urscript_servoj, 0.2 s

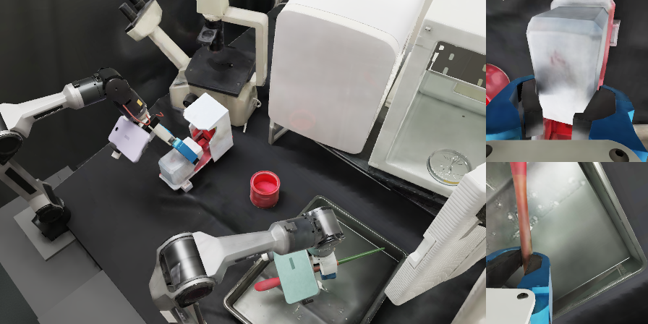R joints -26 87 -68 10 67 -40, 314 -396 88, 24 6 -97, 55 81 19, 12. L joints -16 88 -74 -15 66 -52, 344 86 92, 28 -30 -91, 11 95 -28, 67. Camera -164 -541 1124, 46 38 -80, 64 -77 0
servoj([-0.4479, 1.5215, -1.1855, 0.1685, 1.1707, -0.7042]) # right
rq_move(235) # right
servoj([-0.2740, 1.5314, -1.2852, -0.2546, 1.1514, -0.9018]) # left
rq_move(140) # left

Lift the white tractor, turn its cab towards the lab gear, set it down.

servoj([-0.3807, 1.5750, -1.1896, 0.0975, 1.1754, -0.6967]) # right
rq_move(255) # right
servoj([-0.2722, 1.5619, -1.2831, -0.2693, 1.1800, -0.8982]) # left
rq_move(72) # left
